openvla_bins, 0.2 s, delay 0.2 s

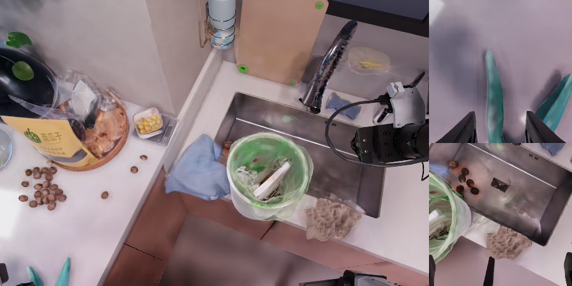R 337 -3 583, -2 0 100, 99 -13 2, 98. L -457 351 674, -21 -4 98, 88 -44 17, 38. Camera 842, -2 -45 -89

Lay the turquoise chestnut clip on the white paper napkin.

128 128 128 128 128 128 255 128 132 138 128 129 128 102
